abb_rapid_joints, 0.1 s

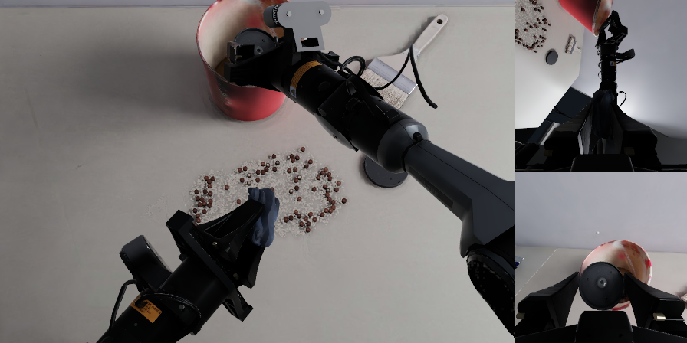R joints 32 110 -75 -21 -1 43, 470 -5 197, 74 47 -49, 33 -88 -34, 74. L joints -82 75 -26 -58 -55 -82, 187 -2 283, 78 -62 -9, 36 33 87, 25. Camera -2 -8 850, 40 1 -92, 0 -100 -1
T_ROB_R: MoveAbsJ [31.7,110.0,-75.1,-20.6,-0.7,43.3], vmax, fine, tool0;
T_ROB_R: g_MoveTo 73.7;
T_ROB_L: MoveAbsJ [-82.3,74.7,-25.8,-58.3,-55.5,-81.5], vmax, fine, tool0;
T_ROB_L: g_MoveTo 25.2;

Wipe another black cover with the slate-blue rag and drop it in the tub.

T_ROB_R: MoveAbsJ [31.2,113.0,-81.7,-19.6,4.2,34.4], vmax, fine, tool0;
T_ROB_R: g_MoveTo 32.1;
T_ROB_L: MoveAbsJ [-80.9,74.3,-24.1,-60.0,-54.8,-80.9], vmax, fine, tool0;
T_ROB_L: g_MoveTo 0.0;
